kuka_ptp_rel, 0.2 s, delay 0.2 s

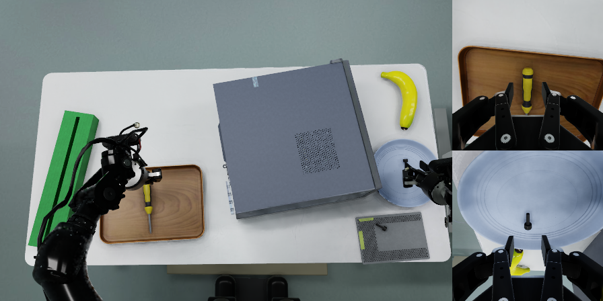R joints 74 -42 -50 53 -54 0 16, 468 -436 63, 57 8 -82, -14 99 0, 39. L joints -74 31 10 -53 29 -49 39, 425 319 76, 4 1 -100, 16 -99 0, 47. Camera 211 45 1252, 25 3 -97, 0 -100 -3

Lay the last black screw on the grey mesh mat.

R: PTP_REL {A1 -4.62, A2 3.94, A3 0.91, A4 -8.19, A5 1.18, A6 1.29, A7 2.49}
R: GRIP(37.8)
L: GRIP(47.9)
